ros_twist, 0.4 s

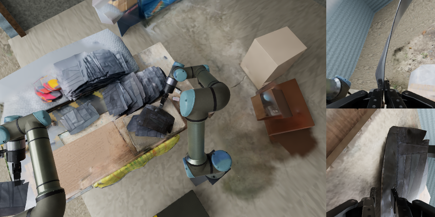R 531 -368 58, -30 71 -64, -39 52 76, 28. L 524 502 318, -64 55 -54, 72 19 -66, 5. Camera 18 6 1372, 34 -26 -91, -61 -79 0

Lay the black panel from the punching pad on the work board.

right_twist: {linear: {x: -0.002, y: 0.000, z: -0.008}, angular: {x: 0.00, y: 0.00, z: 0.00}}
right_gripper: {position: 0.029}
left_twist: {linear: {x: 0.000, y: 0.000, z: 0.000}, angular: {x: 0.00, y: 0.00, z: 0.00}}
left_gripper: {position: 0.000}
